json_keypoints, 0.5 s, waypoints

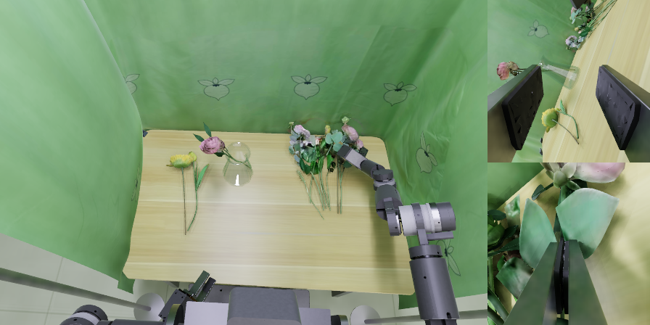R 668 -355 30, 60 7 -80, -38 -85 -36, 0. L 173 140 126, 88 -47 -7, -26 -36 -90, 39. Camera 39 35 1246, 43 1 -90, 5 -100 1
{"right": {"points": [596.2, -363.8, 126.2, 671.6, -346.6, 33.9, 664.1, -363.7, 26.7]}, "left": {"points": [67.7, 195.5, 133.8, 165.9, 129.1, 99.1, 181.1, 150.0, 151.9]}}

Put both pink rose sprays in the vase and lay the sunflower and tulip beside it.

{"right": {"points": [592.9, -374.6, 127.1, 668.0, -357.7, 34.5, 660.2, -374.6, 27.2]}, "left": {"points": [67.7, 195.1, 133.7, 166.2, 129.1, 99.0, 181.3, 150.1, 151.7]}}
